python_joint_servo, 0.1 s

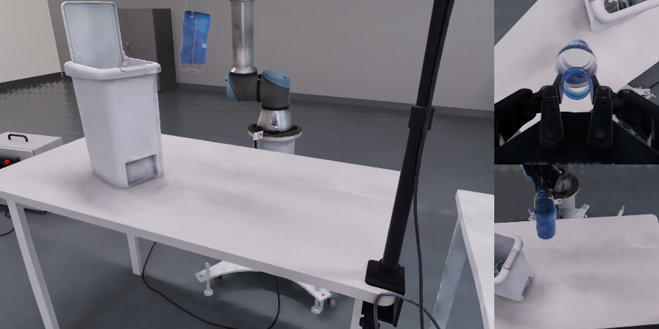R joints 133 -95 -59 -109 83 55, 489 234 524, 18 0 -98, -20 -98 -4, 35. Camera 1030 1127 484, -56 -72 -40, -79 61 0
arm.servo_j([2.324, -1.652, -1.027, -1.909, 1.452, 0.953])
arm.gripper.move(0.035)

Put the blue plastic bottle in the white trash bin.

arm.servo_j([2.217, -1.656, -0.909, -1.965, 1.456, 0.730])
arm.gripper.move(0.024)
